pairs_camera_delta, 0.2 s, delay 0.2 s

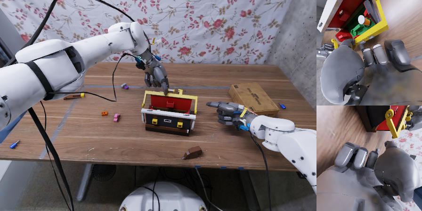R 223 -3 704, -87 -15 46, -45 -12 -89, 26, tips -40 -143 235, -39 -178 235, -13 -138 139, 5 -143 129, 24 -149 124. L 35 -51 718, 21 97 -7, 4 6 100, 16, tips -53 154 222, -52 179 223, -25 148 130, -6 153 123, 13 163 111. Camera 617, -1 -69 -73

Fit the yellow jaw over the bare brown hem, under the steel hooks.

R: position x=+0 y=+0 z=+0 grip=+2 thumb thumb_x=+0 thumb_y=+0 thumb_z=+0 index index_x=+0 index_y=+0 index_z=+0 ring ring_x=+0 ring_y=+0 ring_z=+0 | L: position x=+1 y=+1 z=+1 rotation rx=+0.0 ry=-0.1 rz=+0.1 grip=+21 thumb thumb_x=-5 thumb_y=-9 thumb_z=+3 index index_x=-4 index_y=+9 index_z=+3
